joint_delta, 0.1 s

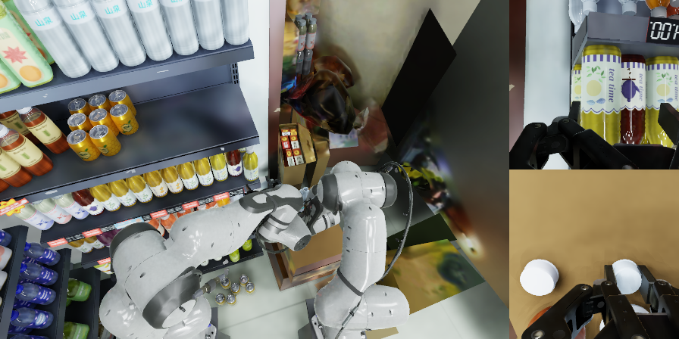R joints -4 45 -1 -133 -23 183 12, 476 -278 -622, 8 1 -100, -10 100 0, 30. L joints 15 3 -69 -138 89 112 -136, 478 -20 -217, 87 35 -35, -37 93 1, 82. Camera -86 8 740, 55 -2 -84, -8 -100 -3

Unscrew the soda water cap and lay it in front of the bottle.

R500500500500500500500470 L495499498516490491509501
